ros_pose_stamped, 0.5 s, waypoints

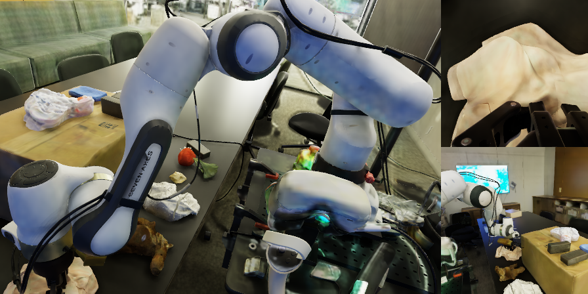R 532 395 34, 0 0 -100, -60 80 0, 14. Camera 177 666 688, 17 -84 -51, -94 -29 16
pose: {position: {x: 0.5317, y: 0.3948, z: 0.0335}, orientation: {x: -0.317, y: 0.948, z: 0.002, w: 0.001}}
gripper: {position: 0.0141}

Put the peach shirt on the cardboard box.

pose: {position: {x: 0.5296, y: 0.3920, z: 0.1037}, orientation: {x: -0.314, y: 0.949, z: -0.001, w: -0.004}}
gripper: {position: 0.0000}
